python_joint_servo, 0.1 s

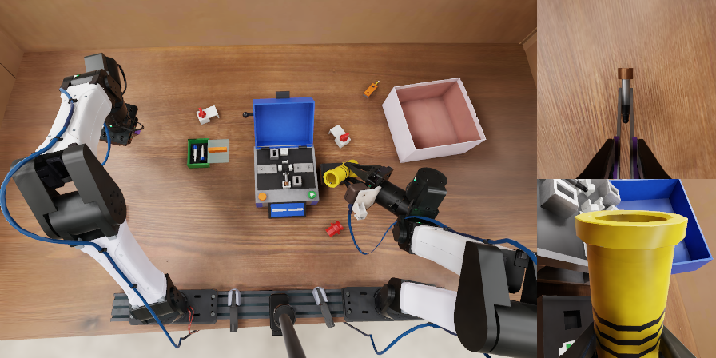R joints -10 86 14 41 -53 -81, 303 -167 94, 65 70 -30, 58 -20 79, 34. L joints 13 123 98 -57 -15 -65, 418 399 73, 6 27 -96, 99 -16 2, 15. Camera 63 31 787, 31 -1 -95, -1 -100 0
right.servo_j([-0.170, 1.495, 0.243, 0.719, -0.928, -1.421])
right.gripper.move(0.034)
left.servo_j([0.235, 2.141, 1.702, -0.998, -0.261, -1.142])
left.gripper.move(0.015)

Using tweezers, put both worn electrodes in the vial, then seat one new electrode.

right.gripper.move(0.022)
left.servo_j([0.252, 2.159, 1.643, -0.957, -0.261, -1.143])
left.gripper.move(0.012)
